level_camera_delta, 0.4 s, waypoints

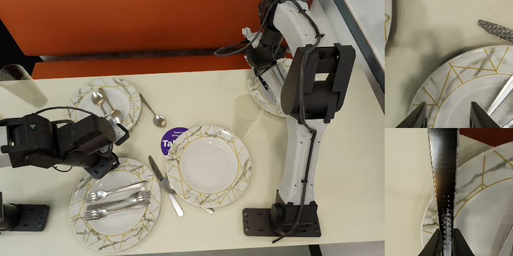R 208 612 502, -1 100 2, 93 0 38, 11. L -233 602 197, 18 96 20, 78 -1 -63, 37. Camera 688, -2 90 44, 100 2 0

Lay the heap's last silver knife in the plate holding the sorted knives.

R558516494497513500489 L510501528500475502499
